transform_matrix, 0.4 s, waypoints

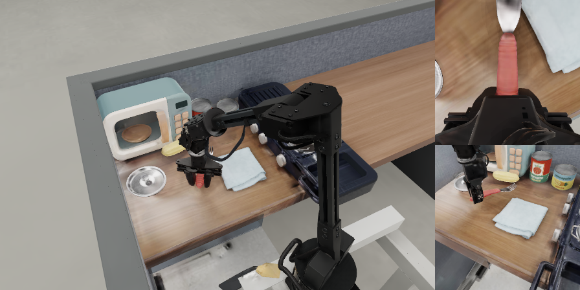R 294 102 46, -1 0 -100, -57 -82 1, 22. Camera -145 265 621, 64 -30 -71, -43 -90 0
matrix: 0.824 -0.567 -0.008 0.294 -0.567 -0.824 -0.002 0.102 -0.006 0.006 -1.000 0.046; gripper: 0.022

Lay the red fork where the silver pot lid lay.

matrix: 0.880 -0.474 -0.007 0.222 -0.474 -0.880 -0.001 0.150 -0.006 0.004 -1.000 0.024; gripper: 0.000
